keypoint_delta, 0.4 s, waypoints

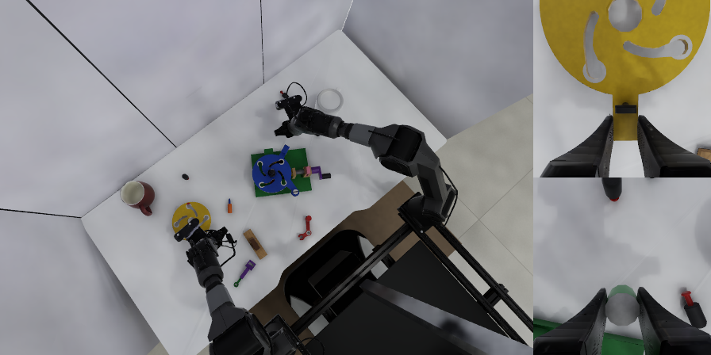R 87 966 369, -10 96 26, 94 0 34, 27. L -183 971 -18, -10 99 10, 73 0 69, 22. Camera 1022, 0 98 20, 100 0 0

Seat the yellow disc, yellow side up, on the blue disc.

R535409471448480437424505426 L544435559497497509502497539
